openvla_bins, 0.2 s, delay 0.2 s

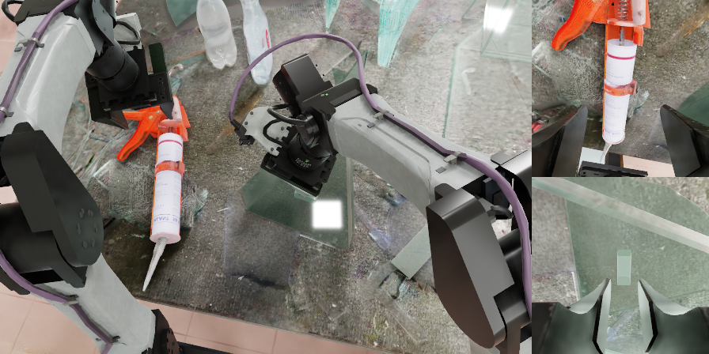R 66 10 726, -27 32 91, 40 -82 41, 29. L -202 -103 708, 7 15 99, 98 -20 -4, 75. Camera 709, -10 -47 -88

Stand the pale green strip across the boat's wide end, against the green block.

134 125 113 129 127 114 100 128 128 128 128 128 128 222
